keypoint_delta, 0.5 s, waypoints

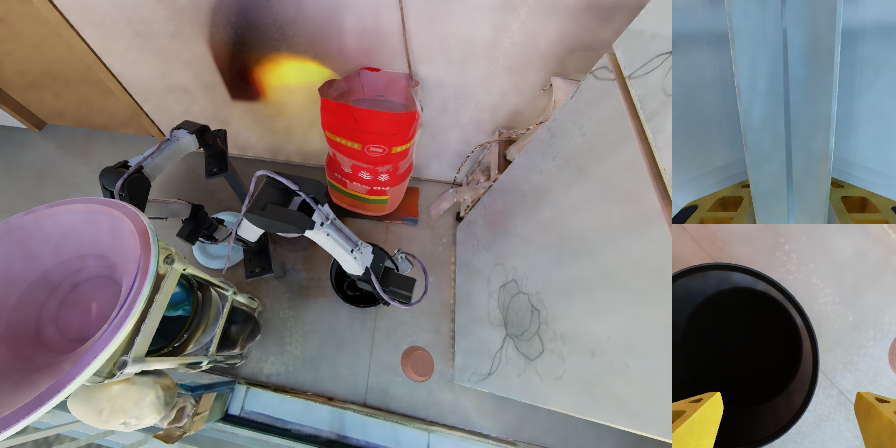R 105 795 196, 27 94 19, 58 0 -81, 73. L -540 1024 453, 0 100 1, -36 1 -93, 26. Camera 1050, -4 90 44, 100 5 0

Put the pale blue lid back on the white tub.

R500500500498500503503500496 L500449499512500526493500477
